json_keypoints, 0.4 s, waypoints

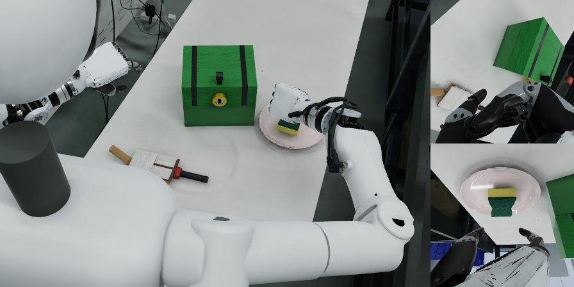R 559 -288 110, 70 -14 -70, 21 98 2, 56, tips 9 92 191, 9 174 202, -6 116 148, -24 121 145, -43 126 152. L 479 92 216, 43 -43 -79, 50 -62 61, 42, tips 36 98 188, 39 169 198, 43 120 148, 60 122 142, 74 130 132. Camera -249 -266 938, 62 13 -77, 21 -98 0
{"right": {"points": [475.0, -270.9, 194.2, 550.6, -324.7, 109.1, 566.9, -250.4, 110.6], "thumb": [9.0, 92.2, 190.6], "index": [9.2, 174.2, 201.9], "middle": [-6.4, 116.2, 148.2], "ring": [-23.9, 120.9, 145.1], "little": [-42.5, 125.7, 151.5]}, "left": {"points": [426.9, 143.5, 311.6, 493.9, 72.8, 235.0, 463.4, 111.0, 197.7], "thumb": [36.1, 98.0, 188.2], "index": [39.1, 169.4, 197.7], "middle": [43.0, 120.0, 148.4], "ring": [60.2, 121.6, 142.1], "little": [74.4, 130.1, 131.7]}}

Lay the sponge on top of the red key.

{"right": {"points": [402.4, -274.2, 227.2, 476.3, -332.7, 142.4, 493.9, -252.6, 142.1], "thumb": [9.0, 92.9, 190.6], "index": [9.1, 173.5, 201.9]}, "left": {"points": [426.9, 143.4, 311.3, 494.9, 71.5, 236.0, 462.5, 112.2, 196.2], "thumb": [36.1, 98.7, 188.2], "index": [39.1, 169.0, 197.7]}}
